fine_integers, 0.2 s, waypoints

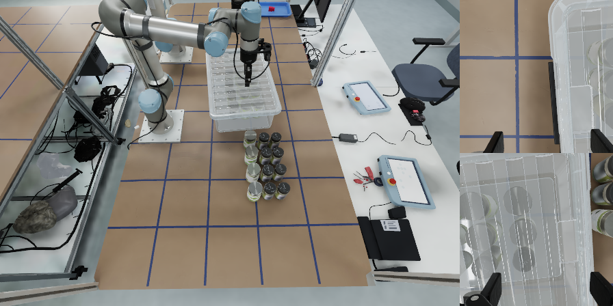R 507 -333 320, 0 0 -100, -2 -100 0, 88. L 473 170 285, 0 0 -100, 3 -100 0, 87. Camera 427 -1133 997, -1 50 -87, 100 -1 -2
50657,-33264,32024,31394,-356,1,8780,47301,16984,28478,-31391,-440,74,8730

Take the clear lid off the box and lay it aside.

50888,-40908,26620,31365,1245,17,8780,46119,13314,25617,-31359,-1511,76,8729
